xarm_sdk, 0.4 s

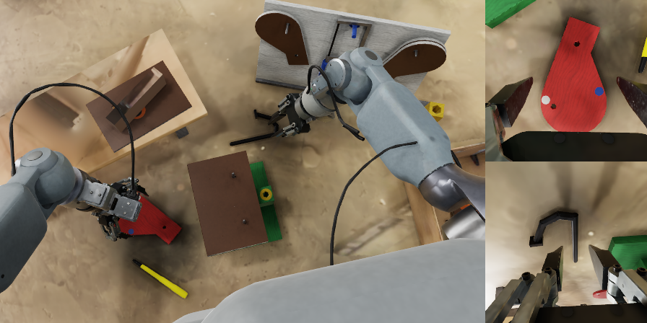R 436 -96 52, 0 50 -86, -100 0 0, 32. L 299 242 53, -19 -36 -91, -87 49 -1, 94. Camera 112 45 1191, 22 -5 -97, -21 -98 0
right.set_servo_cartesian([436.3, -96.5, 51.9, -180.0, 30.3, -90.1])
right.set_gripper_position(265)
left.set_servo_cartesian([299.1, 242.2, 52.9, -179.6, -23.9, -119.7])
left.set_gripper_position(788)

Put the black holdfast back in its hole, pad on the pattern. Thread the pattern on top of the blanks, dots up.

right.set_servo_cartesian([434.5, -96.1, 50.3, -180.1, 30.4, -90.4])
right.set_gripper_position(270)
left.set_servo_cartesian([298.9, 242.1, 52.9, -179.6, -23.9, -119.7])
left.set_gripper_position(795)
